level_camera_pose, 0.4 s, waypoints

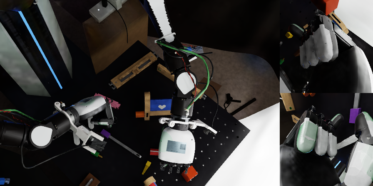R -109 878 264, 12 99 -8, -55 0 -84, 24, tips 38 97 70, 39 47 74, 24 75 5, 40 72 -8, 55 70 -20. L 82 878 197, -34 94 3, -9 0 -100, 24, tips 17 -98 81, 18 -47 82, 14 -73 18, 31 -73 7, 48 -74 -3. Camera 913, 0 91 41, 100 0 0
R473720316512599492445500416024t500500500i500500500m500500500r500500500l500500500 L521719299466594503491500400024t500500500i500500500m500500500r500500500l500500500

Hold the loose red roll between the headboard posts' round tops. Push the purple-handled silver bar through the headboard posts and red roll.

R473725316512599492445500416031t500499500i500501500 L519724299466594503490500400030t500501500i500499500
